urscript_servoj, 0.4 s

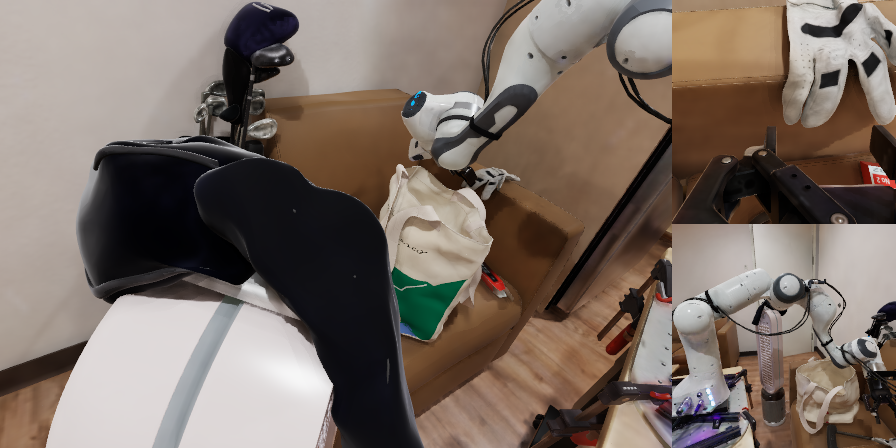R joints 5 66 -21 -78 -34 126 -53, 620 -283 15, -24 -69 -68, -95 32 1, 71. Camera 269 663 482, 53 -60 -59, -70 -71 9
servoj([0.0812, 1.1519, -0.3719, -1.3659, -0.5852, 2.1979, -0.9166])
rq_move(50)

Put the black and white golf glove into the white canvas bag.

servoj([0.0697, 1.1618, -0.3888, -1.3976, -0.6149, 2.2687, -0.9162])
rq_move(51)
